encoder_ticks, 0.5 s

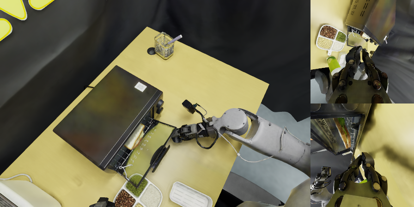R joints -106 -84 90 -116 -12 25 38, 373 -120 84, 70 52 -49, -40 -28 -87, 0. L joints 1 -13 -3 -124 -81 42 -5, 413 174 286, 43 -51 -75, 48 -57 66, 0. Camera 327 67 765, 25 -36 -90, -83 -56 0
837,1090,3072,732,1907,2329,2476,0,2059,1897,2016,640,1125,2522,1994,0

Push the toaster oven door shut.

978,971,3008,681,1802,2589,2359,0,2059,1897,2016,640,1125,2522,1994,0
